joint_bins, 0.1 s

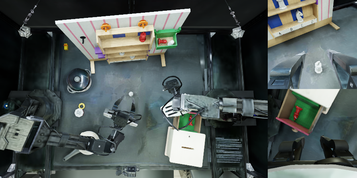R joints -5 -9 29 7 80 66, -7 -210 144, -13 -17 -98, -31 94 -12, 36. L joints -21 24 14 75 80 -124, 46 16 139, 90 -32 -30, -35 -94 -4, 39. Camera 15 -2 855, 11 -1 -99, 0 -100 1

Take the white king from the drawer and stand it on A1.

128 127 128 129 128 131 158 127 132 126 127 129 125 170
